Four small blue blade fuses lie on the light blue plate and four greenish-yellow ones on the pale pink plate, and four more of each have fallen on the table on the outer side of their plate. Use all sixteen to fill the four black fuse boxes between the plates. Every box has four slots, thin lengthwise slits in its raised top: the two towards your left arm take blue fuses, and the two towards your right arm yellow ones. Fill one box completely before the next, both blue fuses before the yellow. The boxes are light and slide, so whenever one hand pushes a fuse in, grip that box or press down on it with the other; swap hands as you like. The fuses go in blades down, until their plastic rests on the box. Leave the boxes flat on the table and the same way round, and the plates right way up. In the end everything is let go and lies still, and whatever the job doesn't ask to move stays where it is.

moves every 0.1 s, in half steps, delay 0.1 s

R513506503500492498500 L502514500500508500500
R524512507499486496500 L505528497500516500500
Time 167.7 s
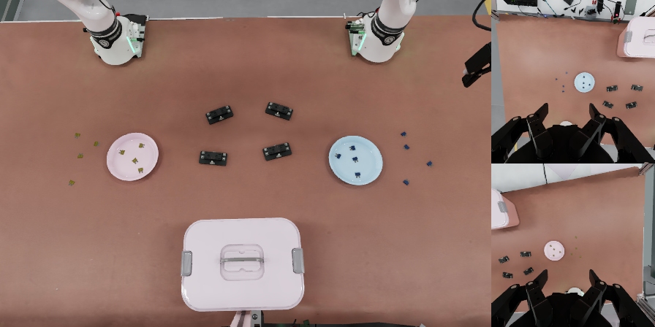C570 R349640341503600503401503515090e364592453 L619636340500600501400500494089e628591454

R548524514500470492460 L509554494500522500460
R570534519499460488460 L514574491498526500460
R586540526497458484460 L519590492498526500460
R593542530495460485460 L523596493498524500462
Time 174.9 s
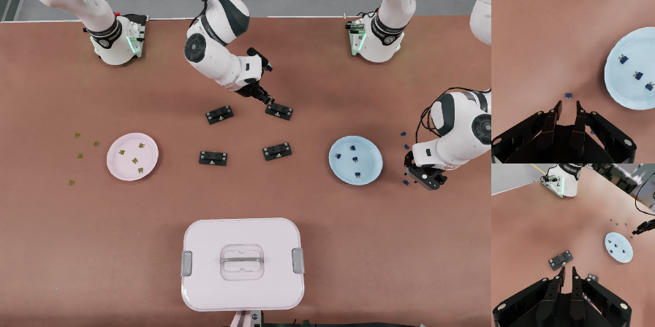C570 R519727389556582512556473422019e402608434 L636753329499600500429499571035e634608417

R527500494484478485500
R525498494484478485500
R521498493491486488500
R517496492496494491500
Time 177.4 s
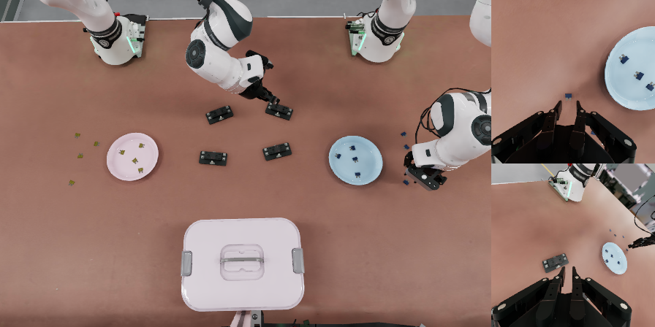C570 R523727389561579513562463431019e402610430 L636754329499600500429499571035e634608416

L500524492
L501522494
L501520494
L501516496
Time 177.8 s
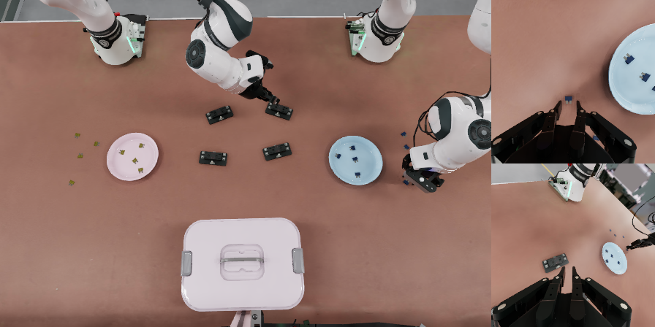C570 R523727389561579513562463431019e402610430 L636758328499600500429499571035e634610413

L501512496
L501508496
L501506496
L501504496
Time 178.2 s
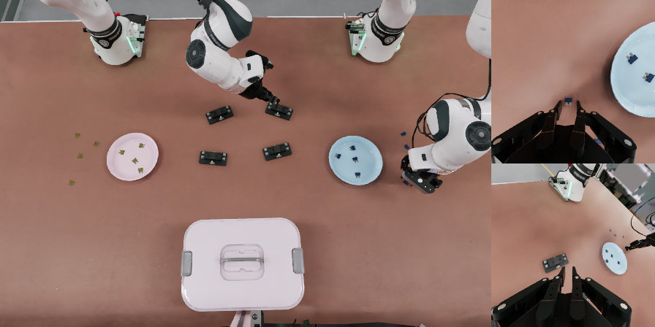C570 R523727389561579513562463431019e402610430 L636759328498600500429499571035e634611412

L501504496
L502504498
L502506498
L502506498
L502506498
L502506498
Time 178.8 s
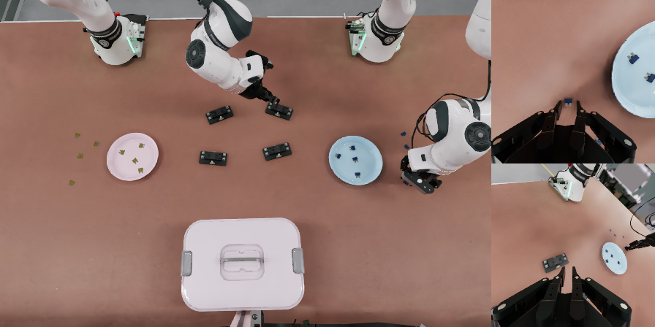C570 R523727389561579513562463431019e402610430 L636760328498600500429499571035e634612412

L501504496
L502504498
hold
hold
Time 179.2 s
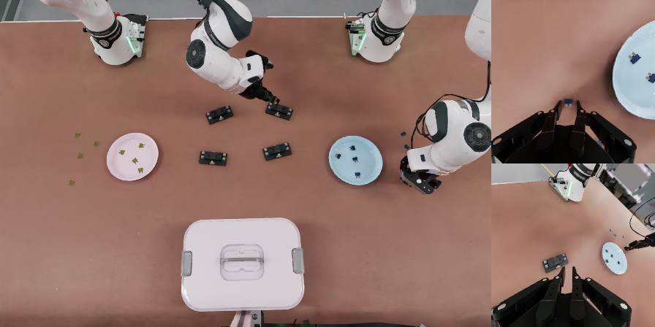C570 R523727389561579513562463431019e402610430 L636761328499600500430499571035e634612412

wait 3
L502500498500498498465
L502500498500498498465
L502500500500498498466
L502500500502498500481
